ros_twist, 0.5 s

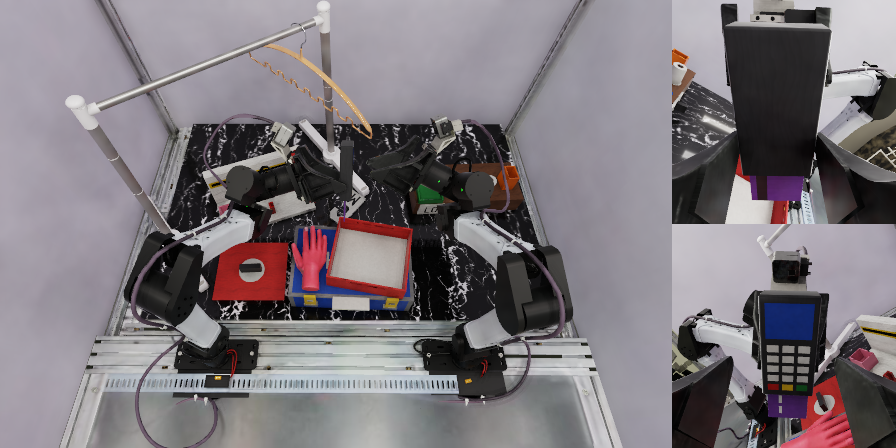R 307 -72 360, 26 90 35, 83 -2 -56, 84. L 294 5 330, 14 -95 29, -80 6 59, 58. Camera -171 12 947, 50 0 -86, 0 -100 0

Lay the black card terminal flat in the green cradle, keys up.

right_twist: {linear: {x: 0.000, y: 0.002, z: 0.000}, angular: {x: -0.01, y: -0.01, z: 0.00}}
right_gripper: {position: 0.085}
left_twist: {linear: {x: 0.001, y: 0.000, z: -0.001}, angular: {x: 0.00, y: 0.00, z: 0.01}}
left_gripper: {position: 0.045}
